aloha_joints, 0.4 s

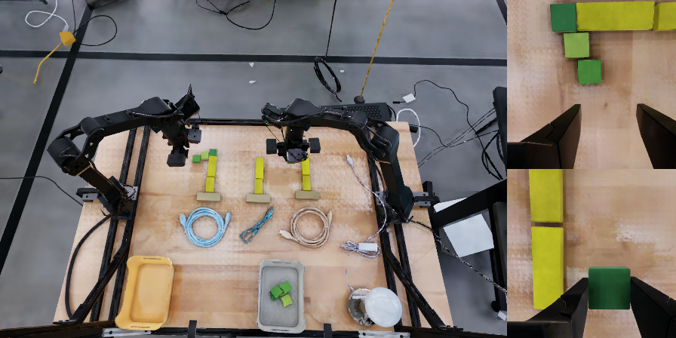R joints -31 124 96 -68 -7 -123, 190 -121 60, -17 -4 -98, -6 100 -3, 27. L joints 47 91 61 -56 5 46, 189 247 98, -1 -14 -99, -100 -1 1, 37. Camera -298 11 1043, 41 0 -91, 2 -100 1
[0.814, 1.581, 1.061, -0.970, 0.090, 0.800, 0.46, -0.544, 2.165, 1.681, -1.192, -0.122, -2.152, 0.34]

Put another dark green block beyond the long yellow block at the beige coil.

[0.814, 1.581, 1.061, -0.970, 0.090, 0.800, 0.46, -0.782, 2.190, 1.655, -1.198, -0.184, -2.365, 0.18]
